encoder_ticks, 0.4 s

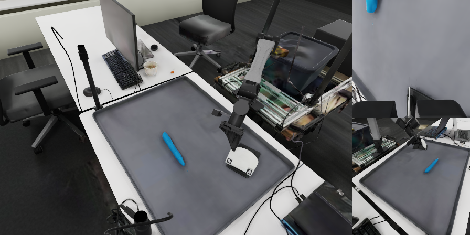R joints 30 96 57 -10 5 95, 364 248 69, 60 26 -76, -69 -31 -66, 1. Camera 861 540 799, -38 -57 -73, -84 54 2
2394,3142,2692,1939,2102,3128,1

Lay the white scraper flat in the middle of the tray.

2394,3103,2756,1835,2102,3128,0
